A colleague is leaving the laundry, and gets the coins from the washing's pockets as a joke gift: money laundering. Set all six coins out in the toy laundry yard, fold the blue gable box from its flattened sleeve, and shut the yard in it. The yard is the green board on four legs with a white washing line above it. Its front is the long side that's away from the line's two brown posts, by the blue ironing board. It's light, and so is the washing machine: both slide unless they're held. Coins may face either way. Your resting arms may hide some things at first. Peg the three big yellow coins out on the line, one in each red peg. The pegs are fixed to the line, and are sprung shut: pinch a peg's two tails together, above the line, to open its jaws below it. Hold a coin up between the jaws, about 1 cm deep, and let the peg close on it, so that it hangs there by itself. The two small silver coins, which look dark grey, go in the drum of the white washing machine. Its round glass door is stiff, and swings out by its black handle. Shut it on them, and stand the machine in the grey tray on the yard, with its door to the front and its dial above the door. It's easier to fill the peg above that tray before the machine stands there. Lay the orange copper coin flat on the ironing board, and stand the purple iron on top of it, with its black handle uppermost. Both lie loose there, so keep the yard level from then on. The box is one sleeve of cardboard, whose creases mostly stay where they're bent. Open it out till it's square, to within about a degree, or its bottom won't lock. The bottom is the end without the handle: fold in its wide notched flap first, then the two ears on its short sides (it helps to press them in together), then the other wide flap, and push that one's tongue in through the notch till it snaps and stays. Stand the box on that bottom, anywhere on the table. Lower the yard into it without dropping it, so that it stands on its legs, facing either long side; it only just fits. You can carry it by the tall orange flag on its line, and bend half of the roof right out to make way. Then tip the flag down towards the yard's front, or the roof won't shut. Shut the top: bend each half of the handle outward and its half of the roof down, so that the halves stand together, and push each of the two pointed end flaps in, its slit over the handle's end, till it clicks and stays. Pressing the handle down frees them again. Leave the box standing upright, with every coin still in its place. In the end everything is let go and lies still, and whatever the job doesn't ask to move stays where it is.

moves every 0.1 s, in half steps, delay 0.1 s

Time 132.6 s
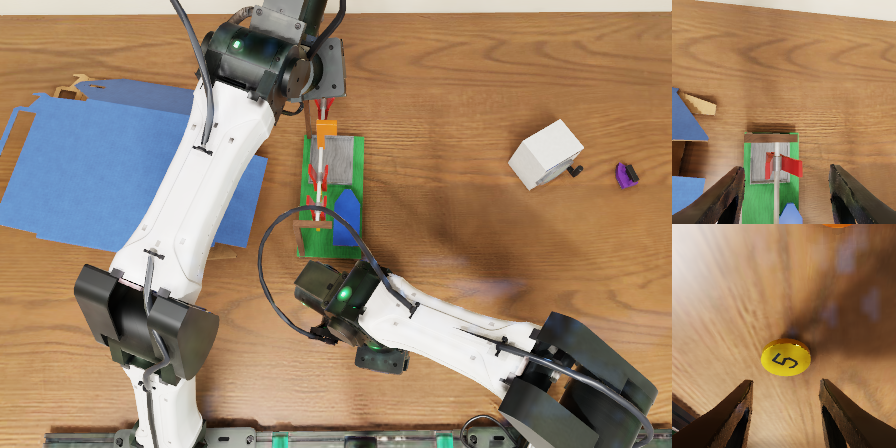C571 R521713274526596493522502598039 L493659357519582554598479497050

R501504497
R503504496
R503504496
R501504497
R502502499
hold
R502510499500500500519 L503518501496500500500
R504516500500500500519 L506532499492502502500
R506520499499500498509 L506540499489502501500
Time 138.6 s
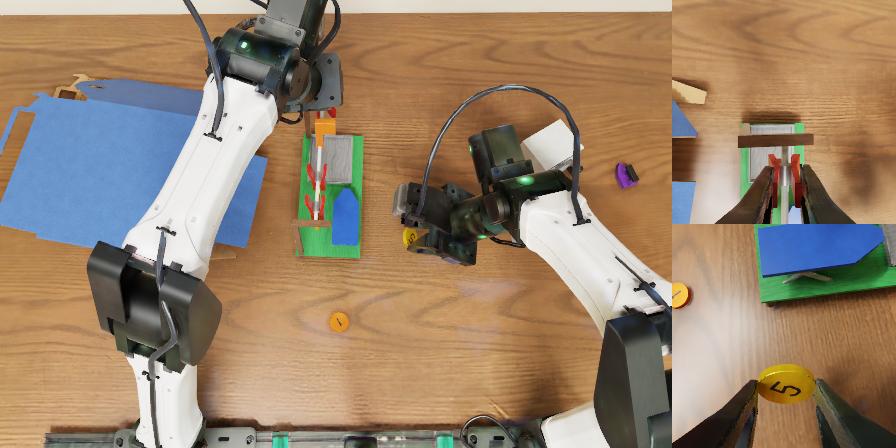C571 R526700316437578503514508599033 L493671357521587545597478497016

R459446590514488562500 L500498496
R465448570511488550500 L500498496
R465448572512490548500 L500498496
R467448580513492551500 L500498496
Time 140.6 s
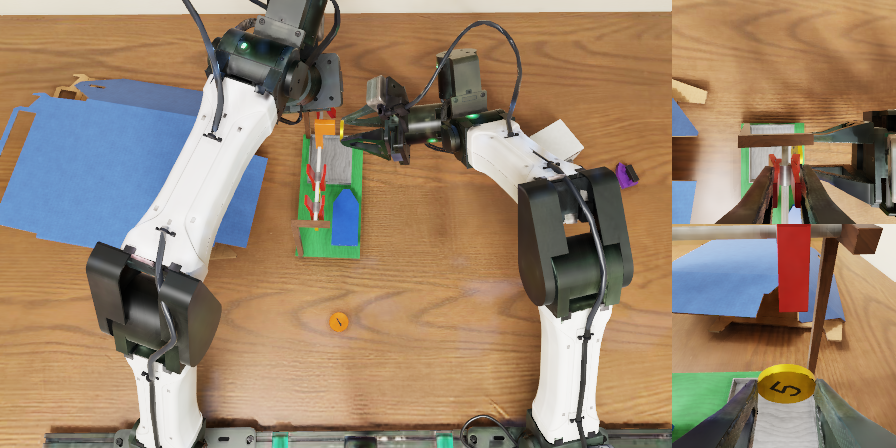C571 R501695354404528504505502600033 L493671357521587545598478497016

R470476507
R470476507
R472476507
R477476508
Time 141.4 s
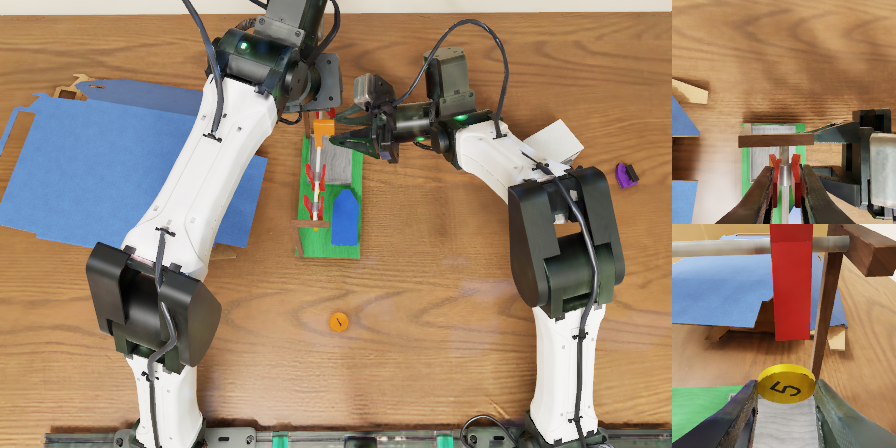C571 R497694354404528504505503600033 L492671357520587545598479497016

R487478506504498505500
R488480503
R489484501
R489482501
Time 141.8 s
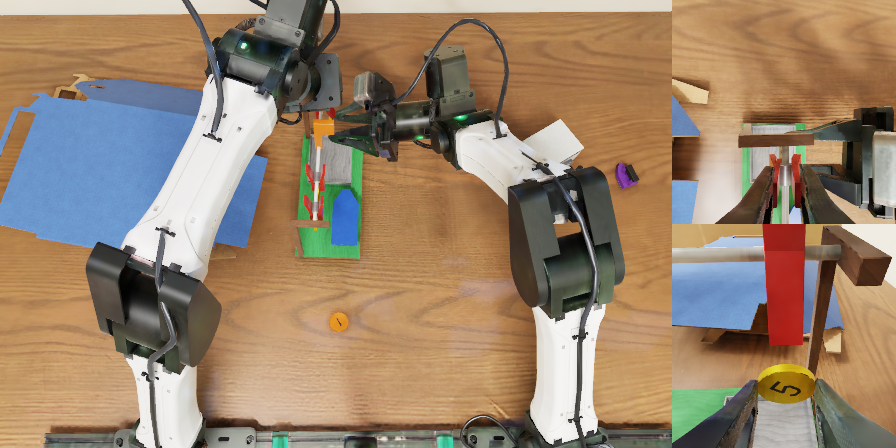C571 R497694355404528505506502600033 L492671357520587545598479497016

R489482501
R489482501
R489482501
R489482501
R491482500
R494484501
R496490500
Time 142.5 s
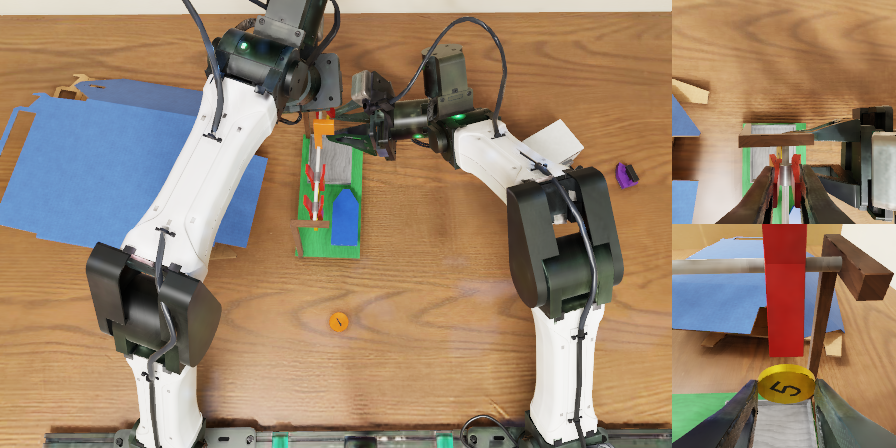C571 R496693355404528505505502600033 L492671357520587545598479497016

R498490501
R498490501
R498490501
R497490499
R497490499
R497492499
R497492499
R497492499
R497494499
R499494498
R498496496
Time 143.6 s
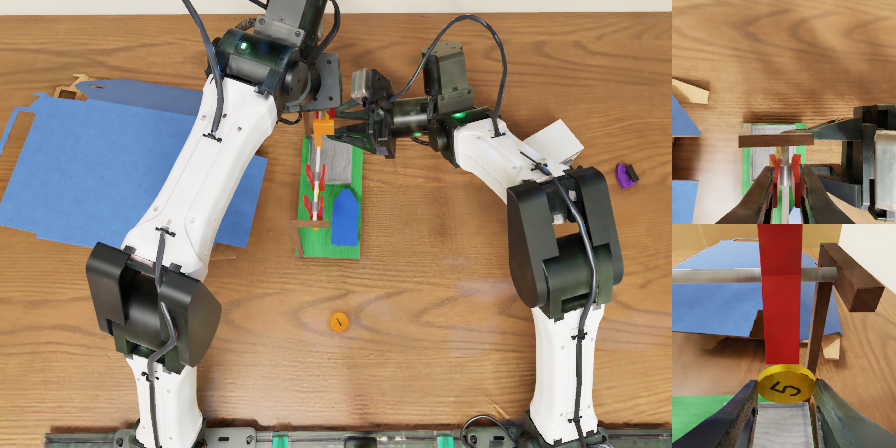C571 R495692355404527505505501600033 L492671357520587545598479497016

R498496496
R498496496
R498488496
R497482495
R495474494
R495470494
R493464494
R494458496
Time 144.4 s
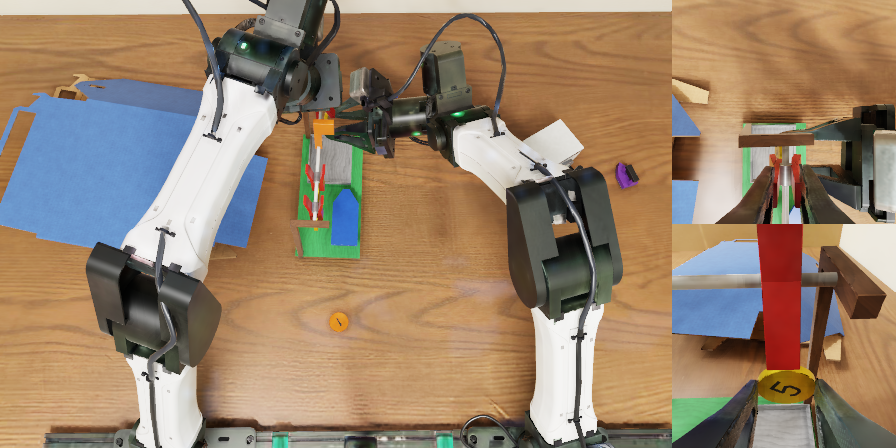C571 R495692355404527504505502600033 L492671357520587545598479497016

R496460497
R496462497
R498464496
R498466496
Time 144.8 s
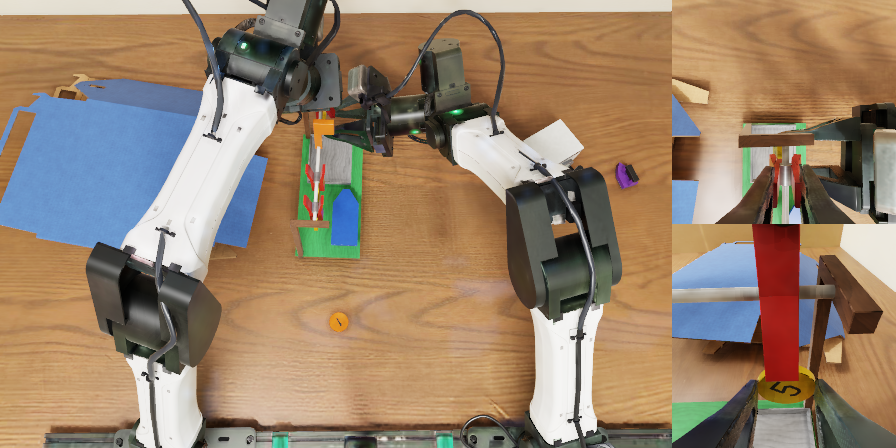C571 R494691355404527504505503600033 L492671357520587545598479497016

R500466496
R500466496
R500466496
R500466496
R500466496
R498466496
R499470498
R499482498
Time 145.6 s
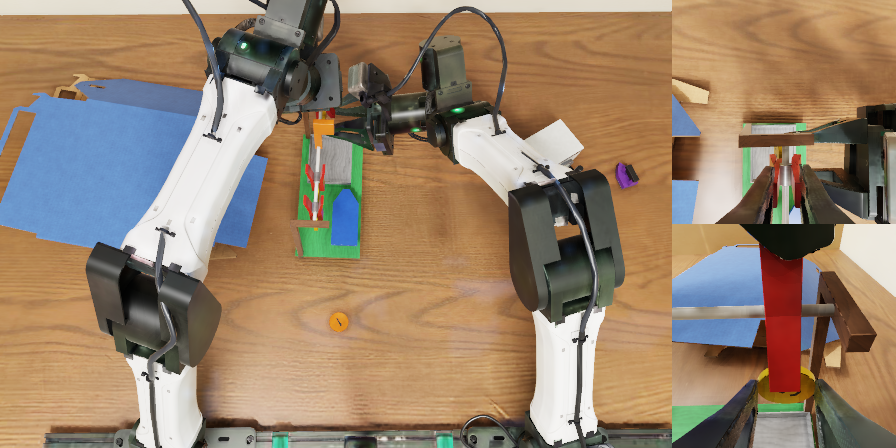C571 R494688355404527504505502600033 L492671357520587545598479497016

R499492498
R499494498
R499494498
R499494498
R499494498
R499496498
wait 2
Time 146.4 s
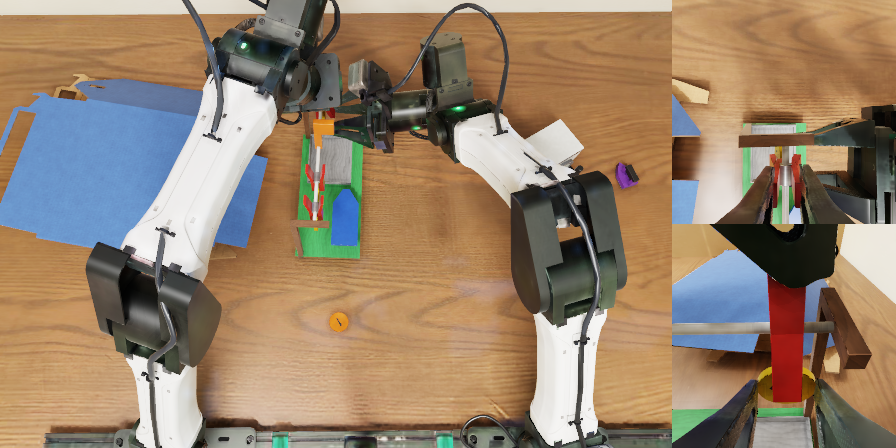C571 R494687355404526504504501600033 L492671357520587545598479497016

hold
hold
L504498500500500500535
L506498499500500500535
L509484505503500501517
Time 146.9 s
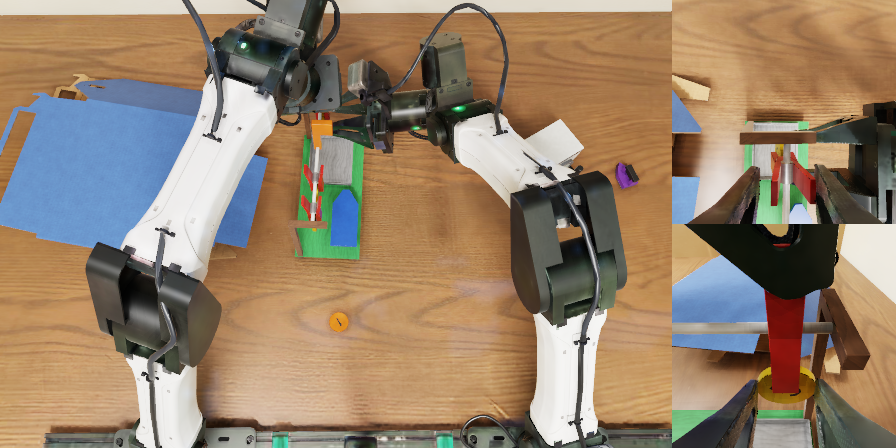C571 R494687355404526504504501600033 L492672356520588544598479497041

L511466508
L510450513
L510450515
L509478518
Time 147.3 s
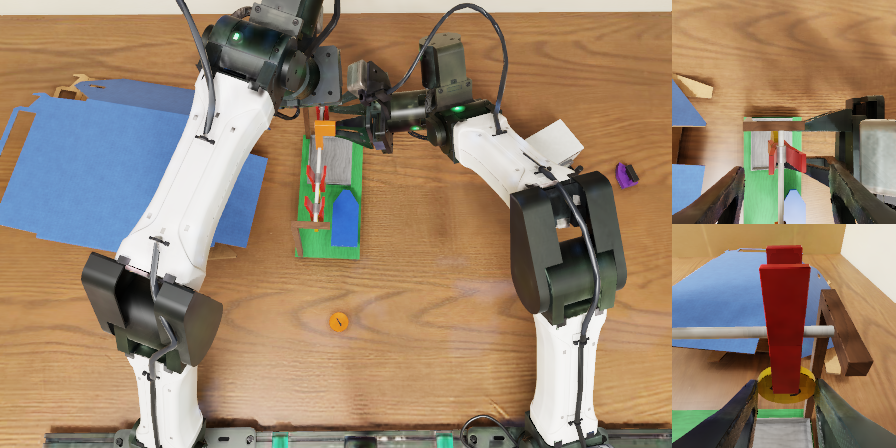C571 R494687354404526504504501600033 L492663355520587545598479497050

L509504520
L508522516
L507524514
L506522513
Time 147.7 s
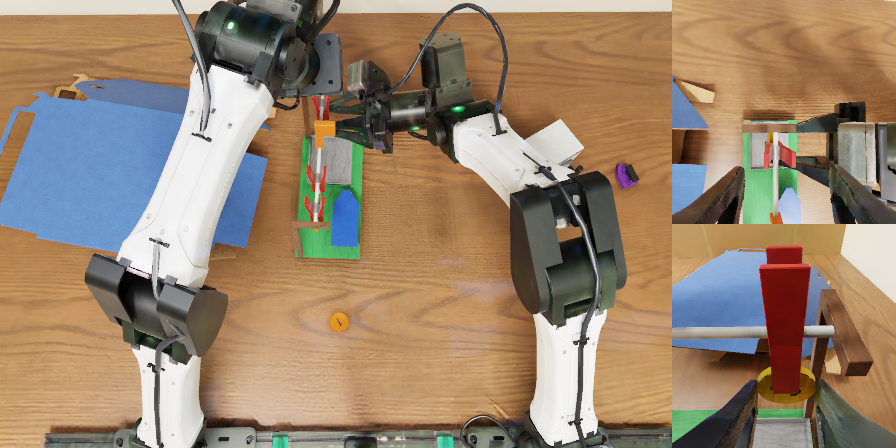C571 R494687354404526504504501600033 L492659356521586546598479496050

L506520513
L506520513
L506520513
L506520513
L506520513
L506518513
L505510511
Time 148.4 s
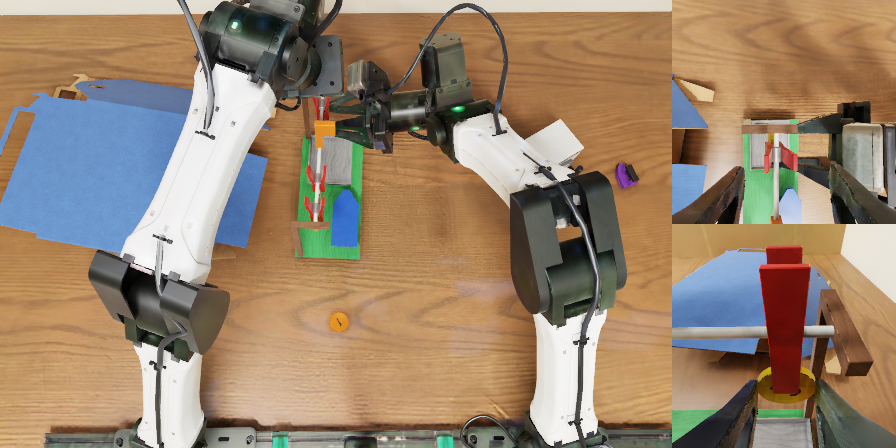C571 R494687354404526504504501600033 L493661356520587544598479497050

L502502510
L502500508
L502502508
L503502507
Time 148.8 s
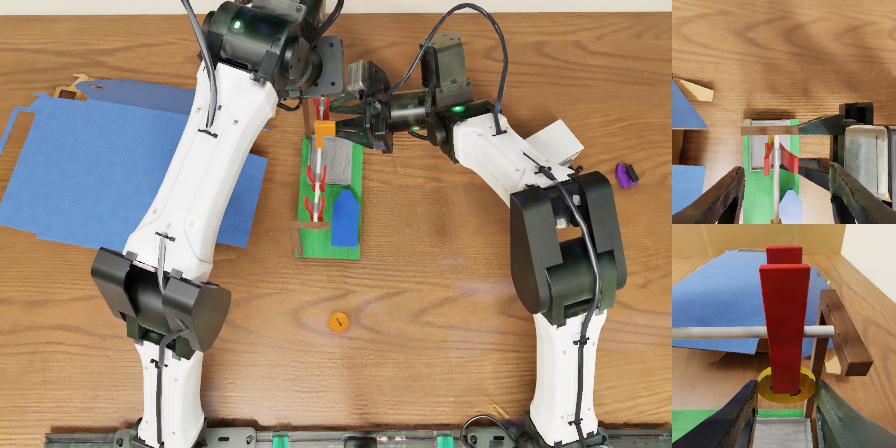C571 R494687354404526504504501600033 L493662356520587544598480497050

L503502507
L503502507
L503502507
L502502508
L503502507
L503502507
L503502507
L503502507
L501502506
L500502504
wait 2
R500500500500500500514 L472492498
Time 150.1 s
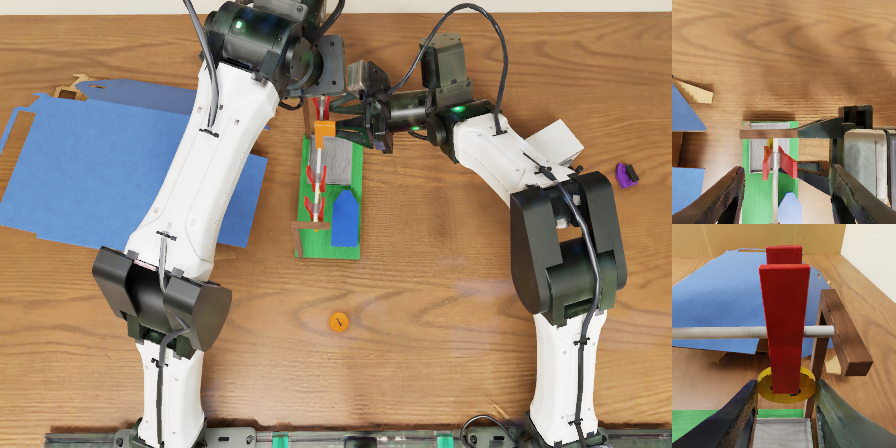C571 R494687354404526504504501600033 L493662357520587545598479497050

R500500500500500500511 L445482491
R500500500500500500505 L425472482
L433470481
R500506500 L442464457506510499500
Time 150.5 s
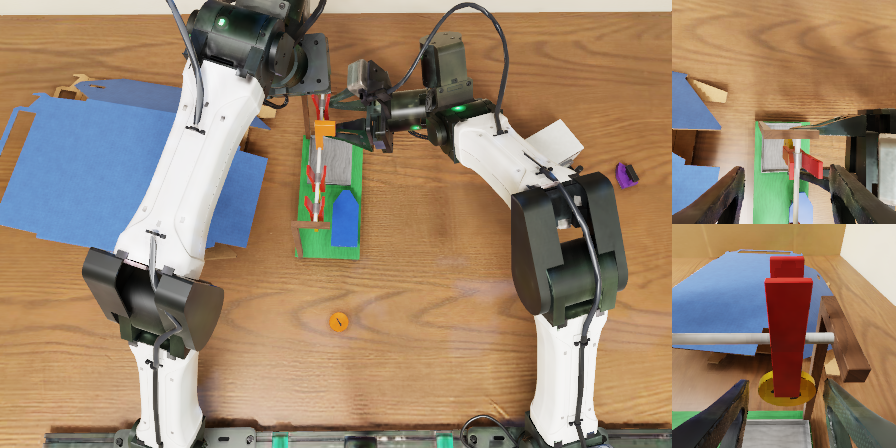C571 R494686354404526504504501600044 L486662357518588545598481500050

R500506500 L452468432508518498500
R500506500 L449468420513522498500
R515508499 L452470412517524499500
R532510498 L464480404518526500500
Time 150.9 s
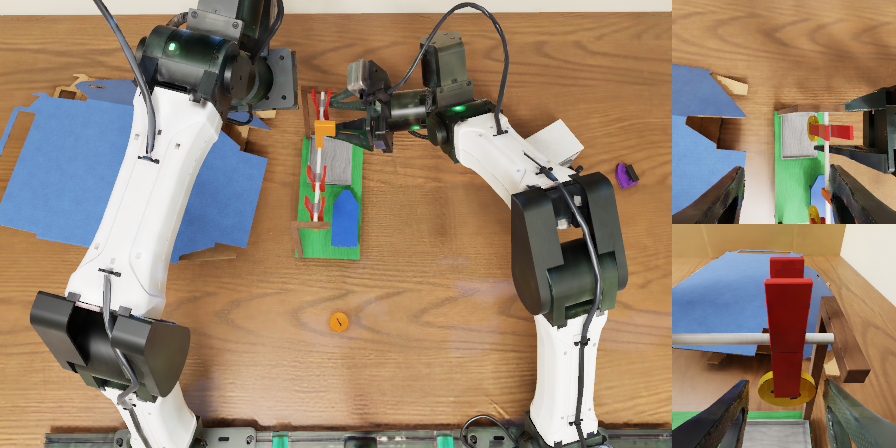C571 R494686354404526504504501600044 L478658350520585549598481494050

R543510497 L474490399516528501500
R540506501 L485496425510524502500
R549500501 L484500428510522502500
R557498495 L481504423514524502500
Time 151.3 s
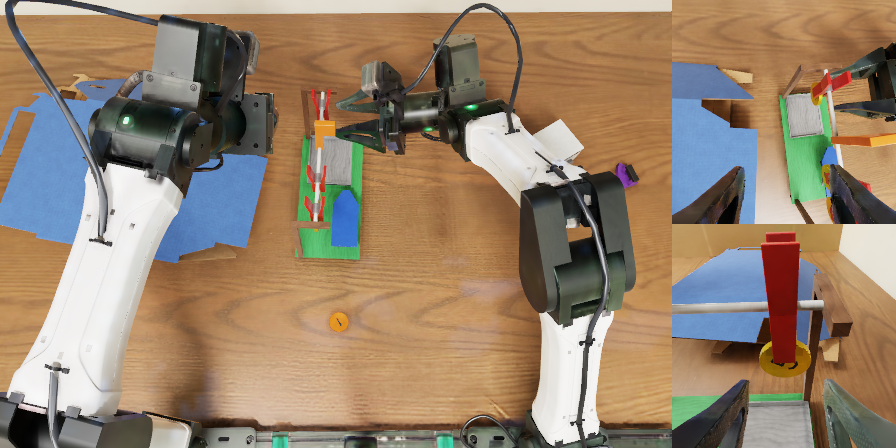C571 R499687354404527504505504600044 L473655337524580554597483483050

R570494498504496500500 L475506406514526502500
R554494501509496500500 L482496429513522500500
R555484503516502501500 L486496429514524502500
R561478502517508503500 L486506423514526502500
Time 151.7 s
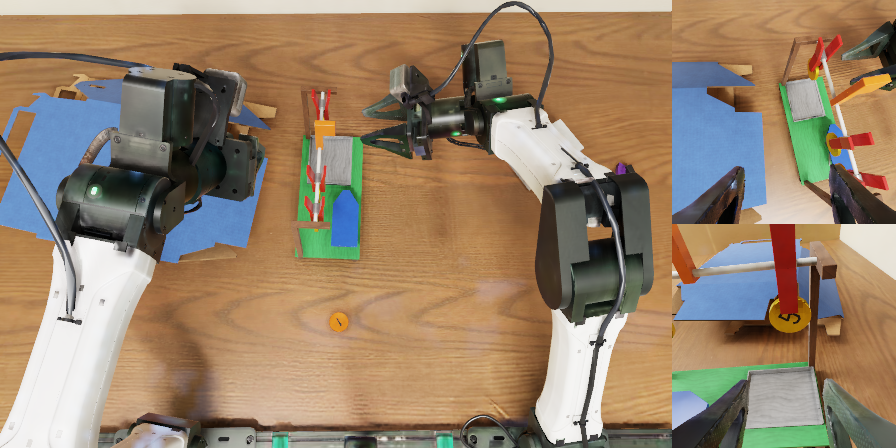C571 R509689353404528503506508600044 L470654326528576559595486474050

R578480492510514502500 L480510407514528502500
R562488495506510499500 L488500433513522500500
R553498490502514499500 L492502433516524501500
R550506485501520497500 L490512423514526502500
